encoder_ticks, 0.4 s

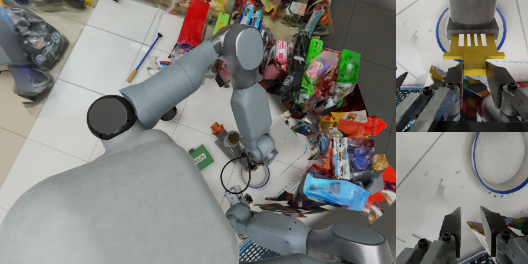R joints 23 69 -138 123 81 -19 53, 231 -212 139, 32 -3 -95, 94 -8 32, 23. L joints 155 83 -78 -95 83 -29 13, 349 -118 197, 6 -32 -95, 98 19 0, 24. Camera 109 29 1191, 8 14 -99, 86 -51 0
2310,2828,483,3447,2975,1829,2653,23,3808,2993,1156,963,2989,1719,2196,24

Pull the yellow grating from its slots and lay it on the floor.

2310,2828,483,3447,2975,1829,2653,23,3727,2853,1138,836,2974,1745,2182,0
